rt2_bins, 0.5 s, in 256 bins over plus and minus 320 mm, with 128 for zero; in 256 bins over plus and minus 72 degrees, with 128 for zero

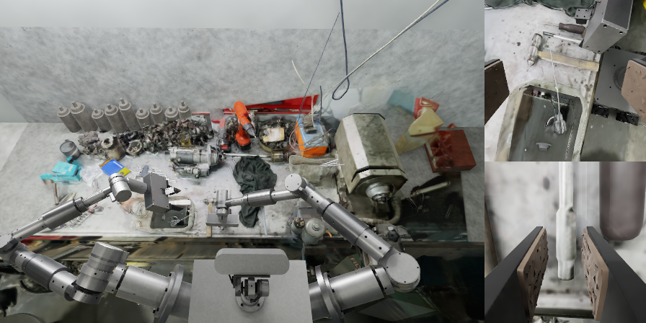R 369 119 20, 20 6 -98, -1 -100 -6, 23. L 382 297 272, 15 -55 -82, -97 -26 -1, 77. Camera -159 18 1373, 56 0 -83, 0 -100 0

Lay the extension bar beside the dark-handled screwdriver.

0 129 124 168 128 128 129 50 128 128 128 128 128 128 1
